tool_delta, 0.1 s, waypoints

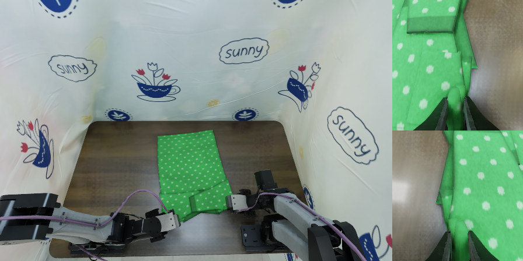R 158 857 207, -70 71 3, -11 -14 98, 13. L -75 856 154, 62 71 33, 30 17 -94, 13. Camera 880, 2 83 56, 100 -3 0

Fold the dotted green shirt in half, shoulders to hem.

R500500499500500500487 L501501500499500500487
